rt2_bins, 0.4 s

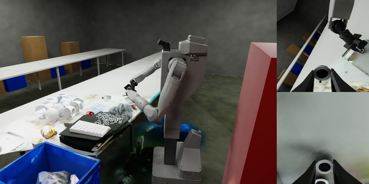R 494 -502 21, 0 1 -100, 92 40 0, 25. L 481 -175 280, 20 -98 0, -63 -13 -76, 24. Base. Head -8 60. Camera 145 1705 911, 12 -93 -34, -99 -12 0

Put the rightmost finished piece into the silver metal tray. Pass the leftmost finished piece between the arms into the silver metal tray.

0 128 128 128 128 128 128 134 128 128 128 128 128 128 202 128 128 128 128 128
